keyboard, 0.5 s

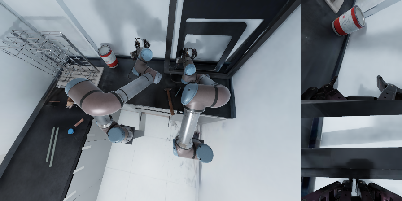R 253 752 752, -1 31 95, 3 -95 31, 8. L -188 665 713, -39 56 74, -10 -82 57, 87. Camera 954, -9 94 32, 100 9 0

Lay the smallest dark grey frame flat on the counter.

R> d9 r15 s24 z22
